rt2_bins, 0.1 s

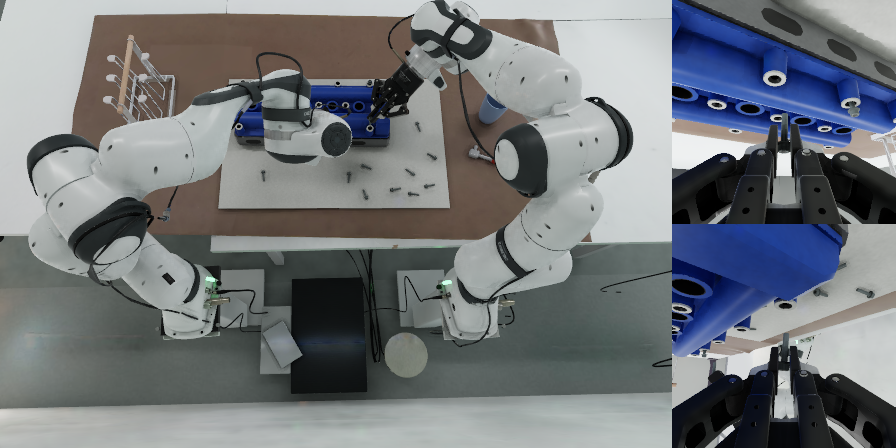R 432 -122 149, -45 62 -64, -80 -60 -2, 12. L 423 79 159, 60 30 -74, -45 89 0, 12. Camera -181 -22 1149, 29 0 -96, 0 -100 0

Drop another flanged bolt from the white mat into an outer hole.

0 128 128 127 128 128 128 255 128 128 128 128 128 128 255
